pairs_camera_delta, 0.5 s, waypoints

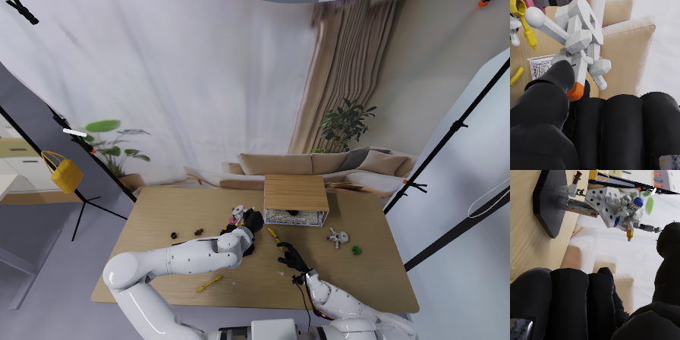R 117 416 1135, -93 -34 -16, -3 48 -87, 67, tips -21 -104 214, -5 -187 211, -20 -127 106, -7 -125 94, 13 -116 90. L -23 218 1015, -27 18 94, 71 -63 33, 9, tips -8 144 202, 7 154 193, -19 130 105, -5 128 94, 12 123 87. Camera 1270, 1 -67 -74

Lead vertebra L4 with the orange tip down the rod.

R: position x=+0 y=+0 z=+0 rotation rx=+0.0 ry=+0.1 rz=+0.1 grip=+3 thumb thumb_x=+0 thumb_y=+0 thumb_z=+0 index index_x=+0 index_y=+0 index_z=+0 | L: position x=-37 y=+6 z=+13 rotation rx=+17.2 ry=-4.2 rz=+22.9 grip=-9 thumb thumb_x=+0 thumb_y=+0 thumb_z=+0 index index_x=+0 index_y=+1 index_z=+0
